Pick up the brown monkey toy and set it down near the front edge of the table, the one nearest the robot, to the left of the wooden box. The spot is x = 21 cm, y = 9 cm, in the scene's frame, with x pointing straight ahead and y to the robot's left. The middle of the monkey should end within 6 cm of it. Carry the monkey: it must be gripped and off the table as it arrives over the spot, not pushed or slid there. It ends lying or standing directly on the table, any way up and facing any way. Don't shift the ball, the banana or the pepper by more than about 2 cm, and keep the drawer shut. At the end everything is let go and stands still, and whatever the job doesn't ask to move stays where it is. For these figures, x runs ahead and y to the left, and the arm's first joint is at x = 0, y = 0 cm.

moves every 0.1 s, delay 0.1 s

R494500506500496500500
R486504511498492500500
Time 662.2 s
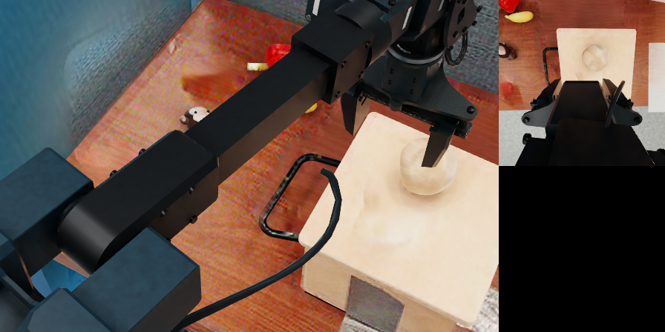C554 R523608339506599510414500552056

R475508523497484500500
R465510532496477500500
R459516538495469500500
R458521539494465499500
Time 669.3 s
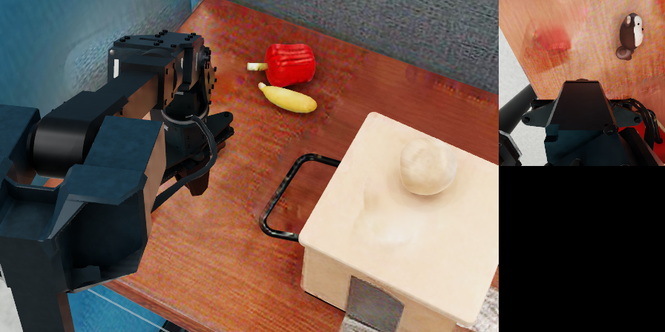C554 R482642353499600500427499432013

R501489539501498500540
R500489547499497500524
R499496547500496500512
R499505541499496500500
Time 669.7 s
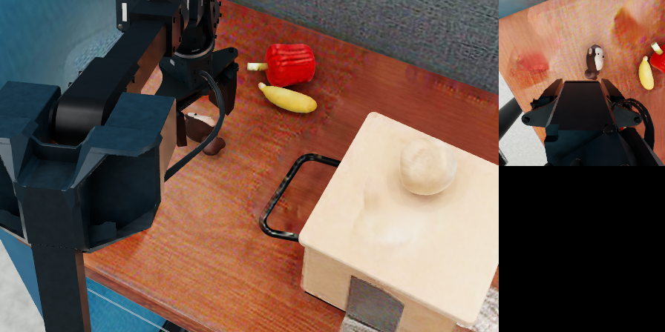C554 R483635372500600506428504430055

R499514524497497500500
R499520511497498500500
R499515502497499501500
R498506500
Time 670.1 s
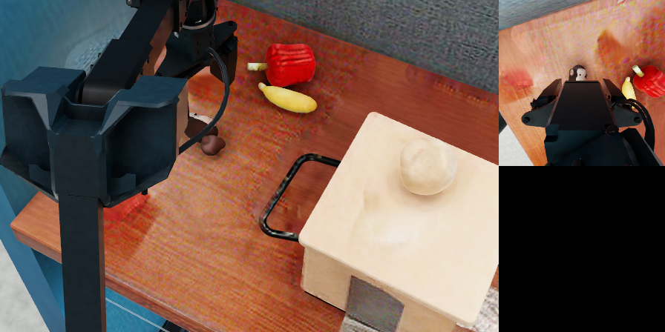C554 R483640378499600504430502429056

R499502500
R499502500
R499502500
R499502499
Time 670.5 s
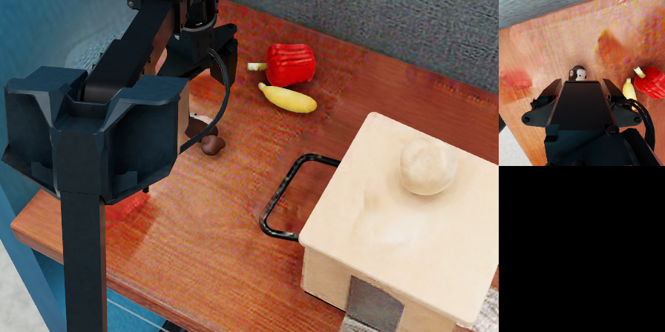C554 R483640378499600504430502429056

R499502500
hold
hold
hold
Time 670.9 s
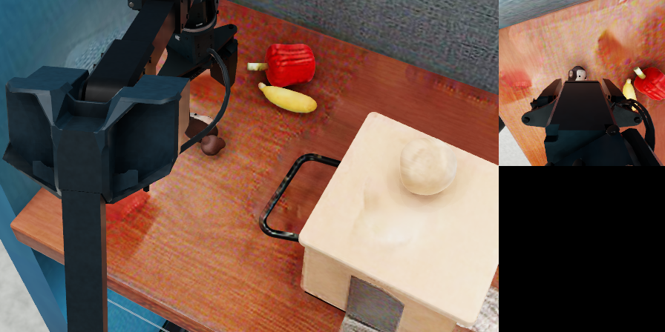C554 R483640379499600504430502428056

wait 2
R501504497500502500500
R502509493500504500500
R502518494499507500500
R502525496500508500500
R501525498500505500500
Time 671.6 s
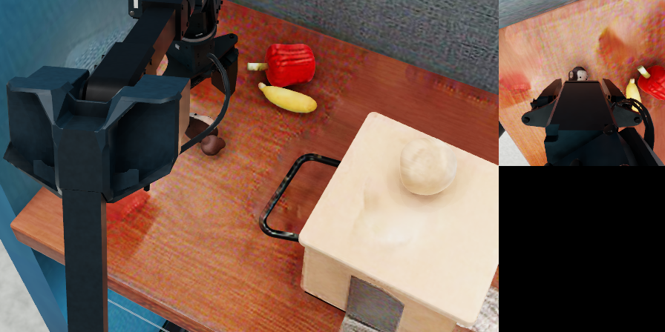C554 R483645379500600505427504432056

R501524496498503500500
R501517497
R501513497
R501507498500501500493
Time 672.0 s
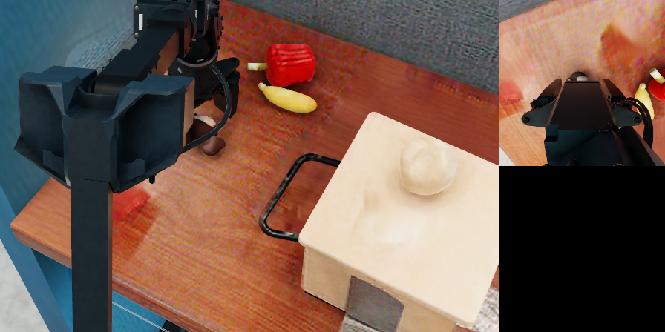C554 R483652378500600504426503433056

R501504498500501500493
R501502498500502500486
R501502498499502500486
R501502498499501500486
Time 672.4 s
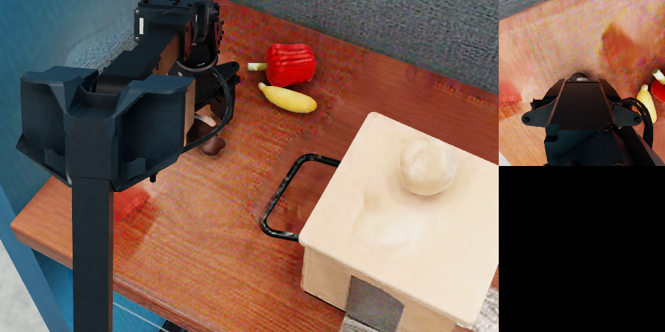C554 R483652378500600504426503433039

R501502498500501500486
R501501498500501500486
R501501499500501500486
R500500499500500500486
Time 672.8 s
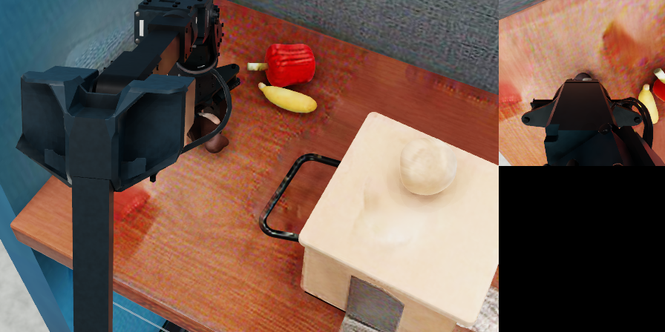C554 R483653378500600504425502434024

R500500500500500500486
R500500500500500500487
R500500500500500500493
R500500500500500500493
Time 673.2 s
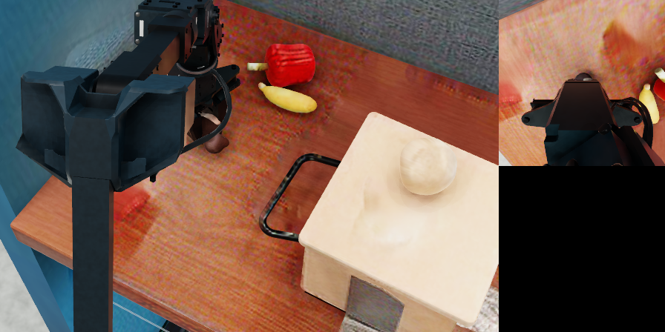C554 R483653378500600504425502434022

R500500500500500500493
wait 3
R500490499
R500480498
R500470484
R499461470
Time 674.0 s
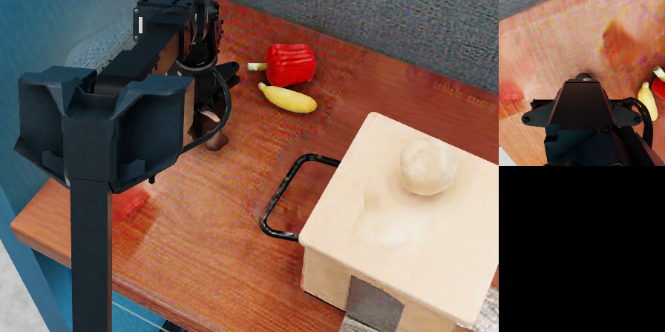C554 R483649375500600503425502434022

R499468454
R500477443
R501488441
R500494444
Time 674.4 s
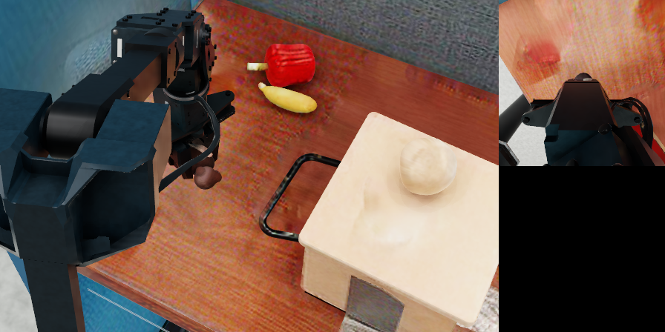C554 R482641353499600501424500435022

R500505453
R500512461
R501518476
R501522487
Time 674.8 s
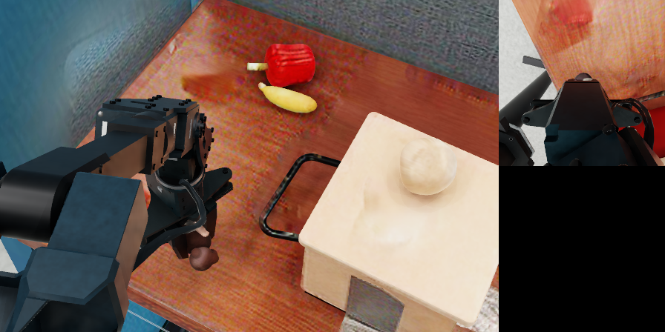C554 R482647336500600502424501435022

R501518496
R501515497
R501508499
R501504499
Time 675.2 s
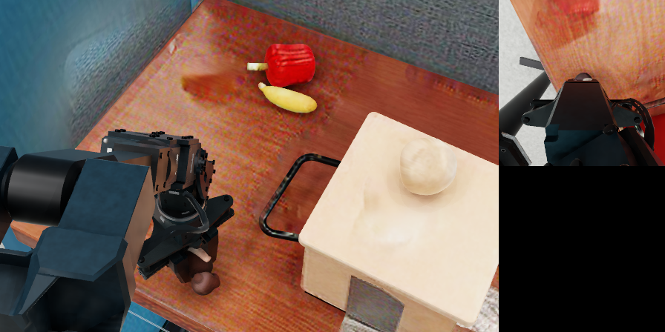C554 R482652336500600504424502435022

hold
hold
hold
R501500501500500500535
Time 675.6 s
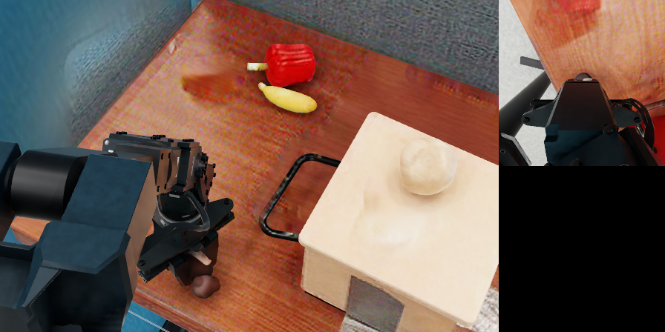C554 R482652336500600504424502435022

R501500501500500500535
R500500500500500500523
R500500501500500500506
hold
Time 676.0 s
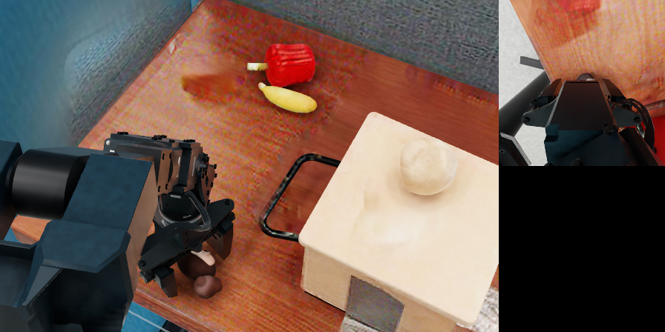C554 R482652335500600503424502435055

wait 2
R500492500
R500485500
R500472500
R500461501
R501456505503500499500
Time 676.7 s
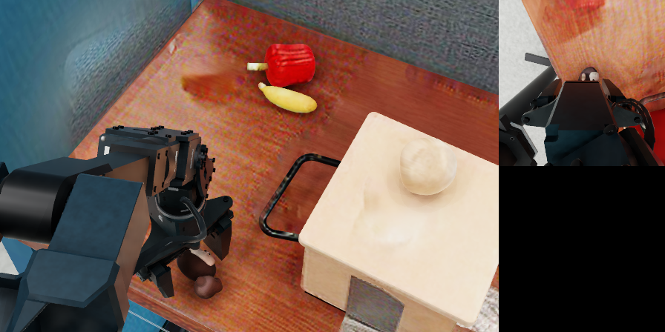C554 R482645334499600500424500435056

R501457504503500500500
R501467503
R501476502
R500487501
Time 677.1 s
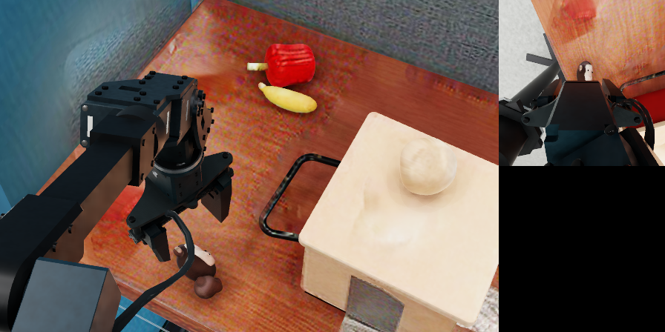C554 R482633334499600502424501435056

R500493501
R500496500
R500497500
R500496500
R500496500
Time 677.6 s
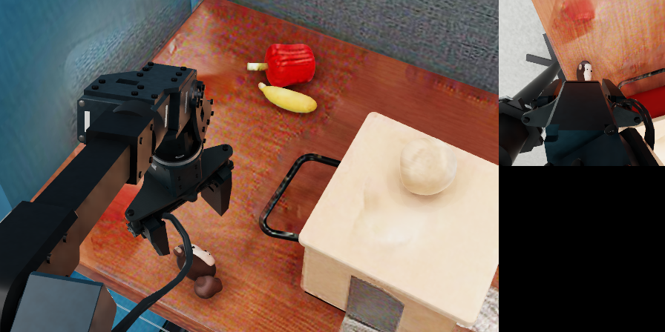C554 R482632335500600502424501435056

R500497501
hold
hold
hold
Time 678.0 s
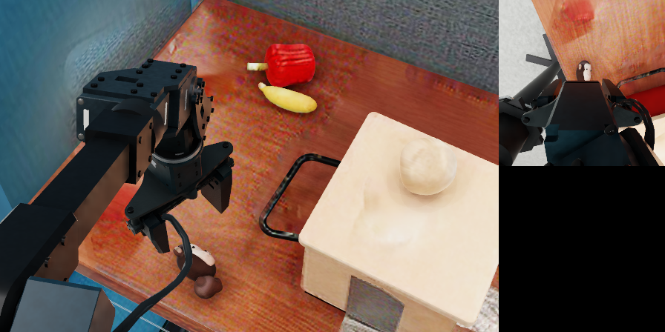C554 R482631335500600503424501435056

hold
hold
hold
hold
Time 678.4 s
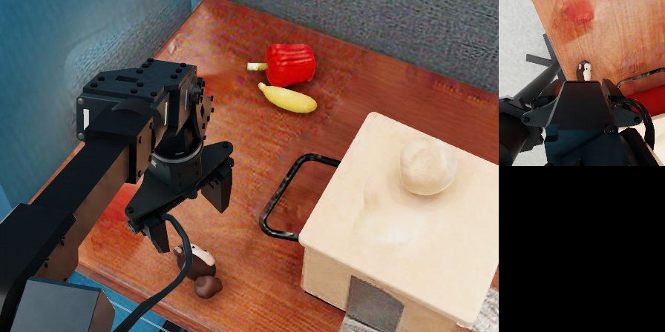C554 R482631335500600503424502435056

hold
hold
hold
hold
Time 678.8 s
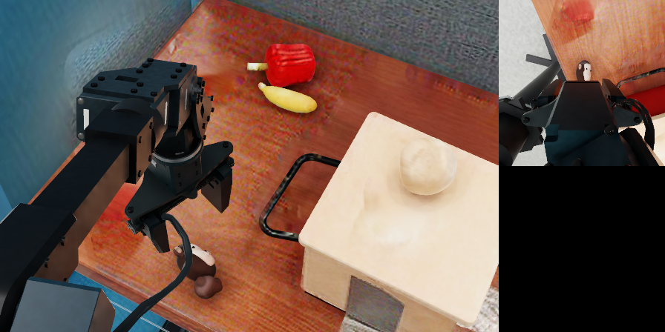C554 R482631335500600503424502435056

hold
hold
hold
hold
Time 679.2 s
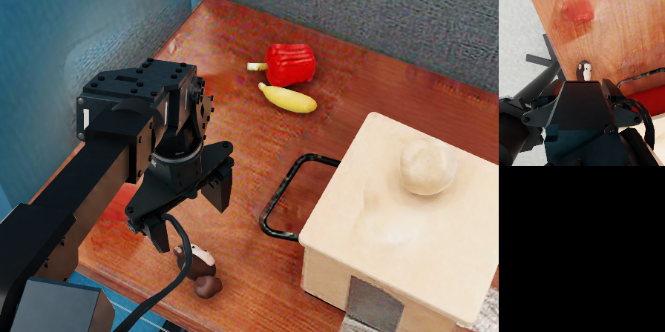C554 R482631335500600503424502435056

done
